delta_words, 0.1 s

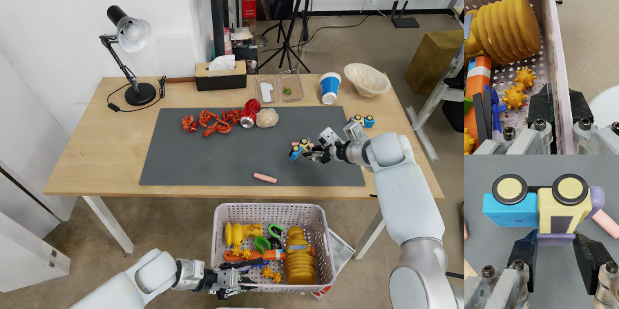R 220 770 612, -47 68 56, 74 -4 67, 31. L 19 881 217, 82 57 2, -4 10 -99, 4. Camera 863, -4 78 62, 100 5 0

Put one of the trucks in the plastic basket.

R left 11 down 4 near 34 tipnear 2 ccw 3 close 31 L right 0 tipaway 0 close 4
